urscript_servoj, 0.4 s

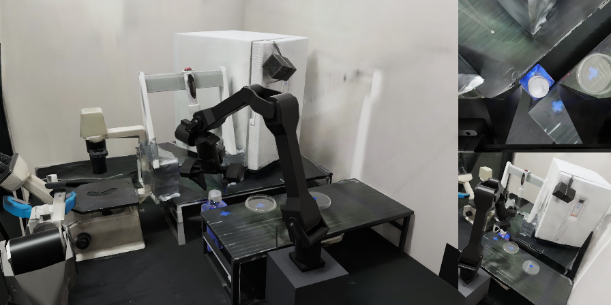R joints 25 108 76 -52 18 62, 355 110 51, 22 -23 -95, -62 -78 4, 61. Camera -648 445 576, 87 -33 -36, -35 -94 0
servoj([0.4391, 1.8928, 1.3338, -0.9037, 0.3059, 1.0904])
rq_move(74)

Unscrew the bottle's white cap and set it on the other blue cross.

servoj([0.4402, 1.9278, 1.2797, -0.8141, 0.3052, 1.0917])
rq_move(93)
